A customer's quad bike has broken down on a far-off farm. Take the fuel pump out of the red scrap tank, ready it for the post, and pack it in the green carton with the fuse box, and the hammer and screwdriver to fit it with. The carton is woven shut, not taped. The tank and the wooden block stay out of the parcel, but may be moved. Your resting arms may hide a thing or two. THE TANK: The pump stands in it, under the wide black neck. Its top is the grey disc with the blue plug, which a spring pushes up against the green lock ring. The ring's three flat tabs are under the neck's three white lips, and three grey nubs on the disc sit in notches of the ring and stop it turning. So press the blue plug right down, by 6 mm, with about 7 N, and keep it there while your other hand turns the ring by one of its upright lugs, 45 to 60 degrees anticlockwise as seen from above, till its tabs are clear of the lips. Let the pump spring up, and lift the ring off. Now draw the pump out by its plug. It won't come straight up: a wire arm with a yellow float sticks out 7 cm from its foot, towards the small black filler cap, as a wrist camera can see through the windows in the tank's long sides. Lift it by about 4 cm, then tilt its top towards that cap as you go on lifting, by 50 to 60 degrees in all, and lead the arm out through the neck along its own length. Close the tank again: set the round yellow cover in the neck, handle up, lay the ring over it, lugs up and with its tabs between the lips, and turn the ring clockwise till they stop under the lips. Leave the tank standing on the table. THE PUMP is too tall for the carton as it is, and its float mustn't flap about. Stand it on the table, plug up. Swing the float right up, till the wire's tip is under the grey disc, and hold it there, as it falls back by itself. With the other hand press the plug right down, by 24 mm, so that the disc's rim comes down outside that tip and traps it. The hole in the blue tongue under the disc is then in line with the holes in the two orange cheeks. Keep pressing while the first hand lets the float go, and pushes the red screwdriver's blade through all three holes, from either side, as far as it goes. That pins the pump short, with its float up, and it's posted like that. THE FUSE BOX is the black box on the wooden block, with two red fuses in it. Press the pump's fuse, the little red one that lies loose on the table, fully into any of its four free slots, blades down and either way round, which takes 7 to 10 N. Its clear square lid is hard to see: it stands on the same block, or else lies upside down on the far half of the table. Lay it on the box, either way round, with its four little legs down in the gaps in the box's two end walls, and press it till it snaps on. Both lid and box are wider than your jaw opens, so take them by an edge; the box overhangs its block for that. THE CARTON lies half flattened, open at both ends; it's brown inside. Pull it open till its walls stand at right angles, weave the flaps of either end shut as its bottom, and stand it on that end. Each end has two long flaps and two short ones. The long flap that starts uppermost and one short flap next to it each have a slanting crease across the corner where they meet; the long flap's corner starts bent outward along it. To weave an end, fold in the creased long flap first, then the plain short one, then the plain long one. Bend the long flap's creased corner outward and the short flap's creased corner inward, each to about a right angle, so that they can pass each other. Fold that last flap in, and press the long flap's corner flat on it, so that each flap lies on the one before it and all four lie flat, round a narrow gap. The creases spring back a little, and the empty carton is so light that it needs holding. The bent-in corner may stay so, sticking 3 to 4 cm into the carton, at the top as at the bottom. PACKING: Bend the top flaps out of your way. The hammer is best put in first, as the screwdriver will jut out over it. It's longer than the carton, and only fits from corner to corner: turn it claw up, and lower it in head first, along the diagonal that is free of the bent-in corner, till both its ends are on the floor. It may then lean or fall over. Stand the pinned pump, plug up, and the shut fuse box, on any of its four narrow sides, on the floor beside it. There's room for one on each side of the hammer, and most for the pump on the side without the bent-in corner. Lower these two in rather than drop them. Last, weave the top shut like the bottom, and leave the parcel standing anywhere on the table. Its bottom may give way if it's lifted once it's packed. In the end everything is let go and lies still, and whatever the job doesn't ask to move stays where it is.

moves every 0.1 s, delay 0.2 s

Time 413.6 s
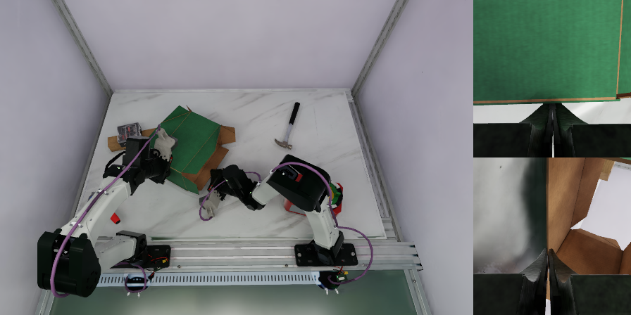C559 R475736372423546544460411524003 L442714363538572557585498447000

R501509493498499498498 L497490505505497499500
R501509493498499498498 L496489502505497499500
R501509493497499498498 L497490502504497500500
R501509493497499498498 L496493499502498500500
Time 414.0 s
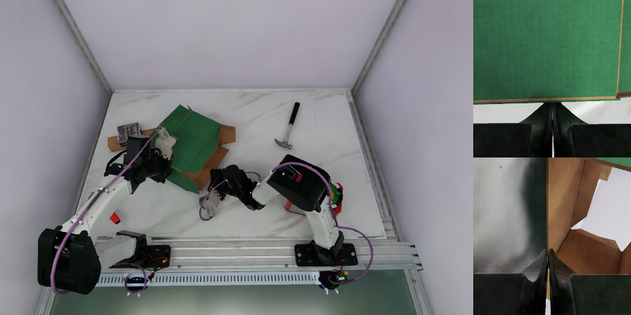C559 R475736372423546544460411524003 L442713363538572558585498447000

R501509493498499497498 L495497497
R501509492497499497498 L494497494
R501509493497499497498 L493496493
R501509493497499498498 L494497494
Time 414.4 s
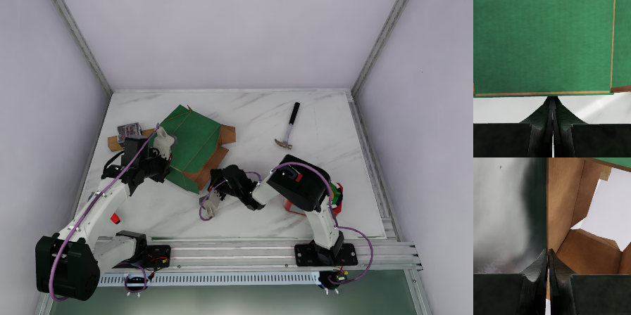C559 R475736372423546544460411524003 L442711363538570560585499447000

R501509492498499498498 L496499496
R501509492498499497498 L498501497
R501509493498499497498 L498501499
R501509493497499498498
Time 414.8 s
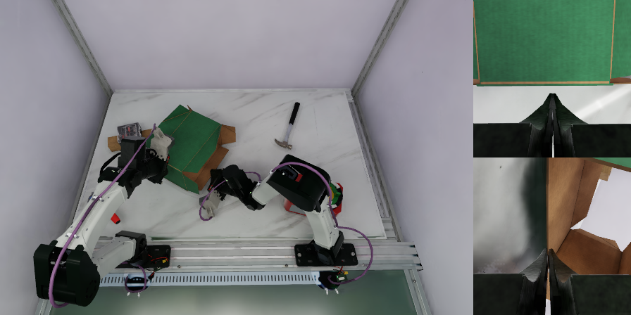C559 R475736372423546544460411524003 L440710361538570561586499448000

R501509493498499498498
R501509493498499497498
R501509493498499497498
R501509493497499497498
R501509493497499498498
R501509493498499498498
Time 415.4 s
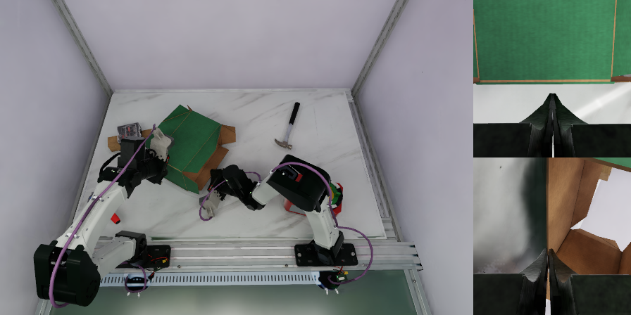C559 R475736372423546544460411524003 L440710361537570561586499448000

R501509492498499497498
R501509493498499497498
R501509493497499498498
R501509493497499497498
R501509493498499497498
R501509493498499498498
R501509493497499498498
R501509493497499497498
R501509493498499497498
R501509493498499497498
R501509493497499498498
R501509493498499498498
R501509493498499497498
R501509493497499497498
R501509493497499497498
R501509493497499497498 L499484497
R501509493497499497498 L498467494
R501509493498499498498 L503459502499499501514
R501508493498499498498 L508461509498500501510
R502509493498499498498 L517480524493500503528
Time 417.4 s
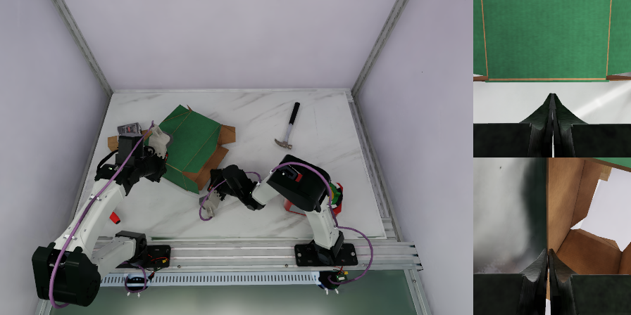C559 R475736372423546544460411524003 L440704362537570562586500449000

R502509494498499498498 L524496535488499505518
R503509494498499498498 L528503545487497506534
R503509494498499497498 L528501548489496506521
R503509494498499498498 L524496547492495506534
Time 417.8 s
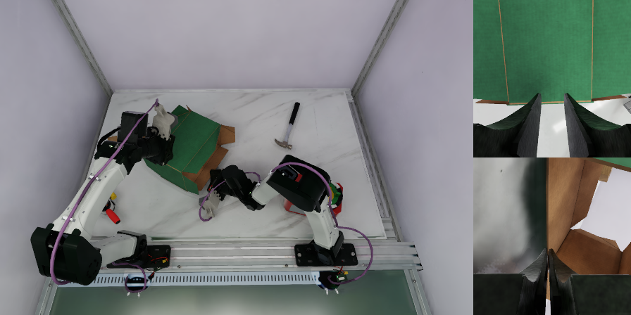C559 R474736372423546544460411524003 L446694372538572558584499446030

R503509494498499498498 L523495544493495505521
R503509494498499498498 L516508531493495505516
R503509494498499498498 L510520518493495504500
R503509494498499497498 L503530504494496504500
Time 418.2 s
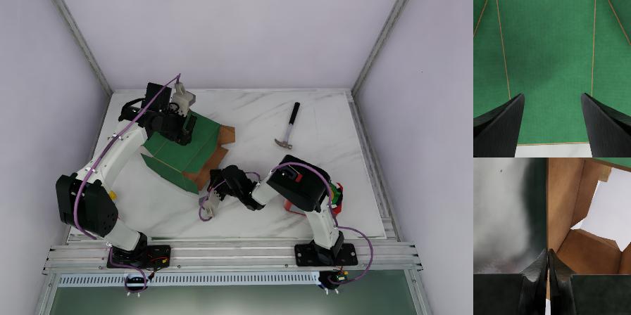C559 R474736372423546544460411524003 L455692389535577553584499446067

R503508494498499498498 L501530500496496503500
R503508495498500498498 L501528499498497502500
R503508495498500498498 L501530498498497502500
R503508495498500498498 L501528498499497502500
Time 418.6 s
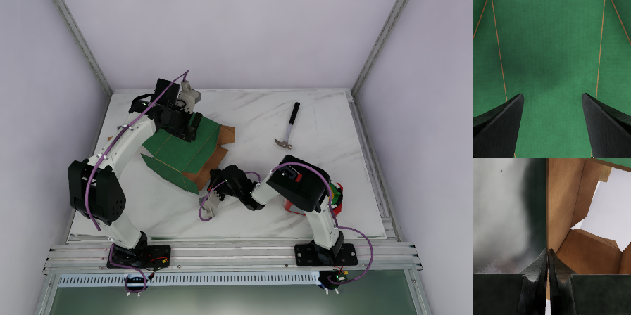C559 R474736372423546544460411524003 L456697392533580550585498447068

R503508495498500498498 L501526499499497501500
R504508495498500498514 L500524497498497502500
R505509496498500498500 L498521495497497502500
R505508496498500498500 L497521492495497503500
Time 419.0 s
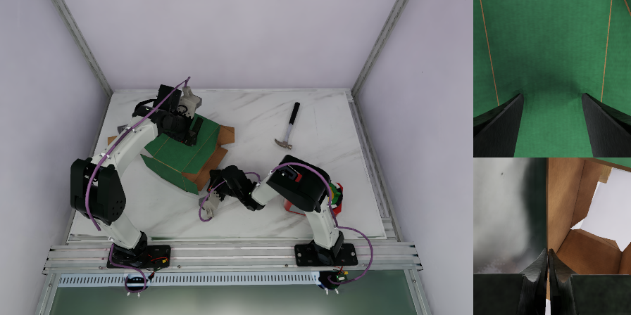C559 R474736372423546543460411524003 L457702391532581549585498447068

R504496503501502501493 L496522488493497504500
R505497503501502501495 L495524486491497505500
R505497503 L494526483490497505500
R505495504502502502500 L493528480488497506500
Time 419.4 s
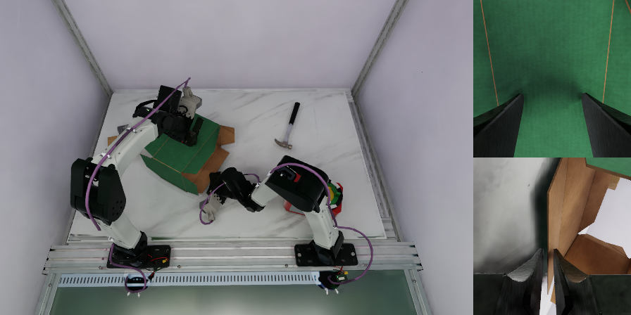C559 R475739369424551540456414525011 L457703392532580550585498448068

R505495504502502502500 L492530478486497506500
R505495504502502502500 L492530478486498506500
R505495504502502502500 L493530478486498506500
R511491501502502502500 L492530478486497506500
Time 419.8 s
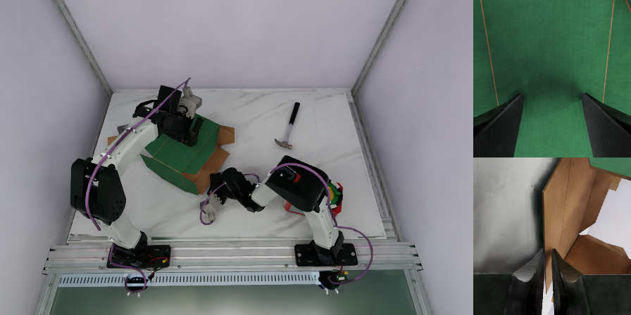C559 R475740369424551540456414525009 L457703392532580550585498448068

R516488498501503502500 L492530478486497506500
R523481495501503501500 L492530478486497507500
R527475493501503501500 L492530478486497506500
R528463496499505504491 L492529478486497506500
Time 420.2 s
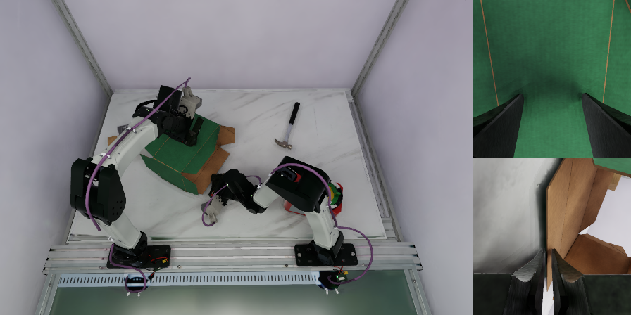C559 R477740367423550540456414525009 L457703392532580550585498448068

R527452502497507508491 L492529478486497506500
R519440518489512517500 L492530478487497506500
R511431534483518526500 L492530478487497506500
R507432545476522531500 L492530478487497506500
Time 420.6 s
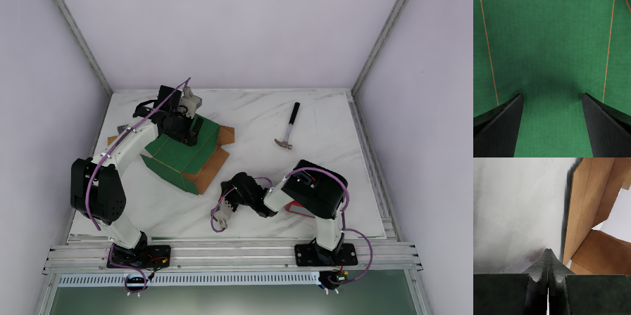C559 R486738361426557535452418532000 L457703392532581550585498448068

R502433548472524534500 L492530478486497506500
R497429548471524537500 L492530478486497506500
R497425548470524538500 L492530478487497506500
R497422547471524538500 L492530478486497506500
